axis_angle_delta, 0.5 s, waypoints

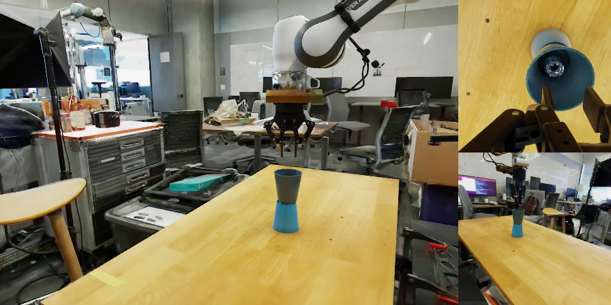R 521 40 226, -1 -1 -100, 94 33 -1, 33. Camera 246 815 406, 51 -84 -21, -86 -51 -2

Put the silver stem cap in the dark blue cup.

position: -1.3 -0.1 1.0; rotation: 0.04 -0.49 -0.87 0.1; gripper: 7.3
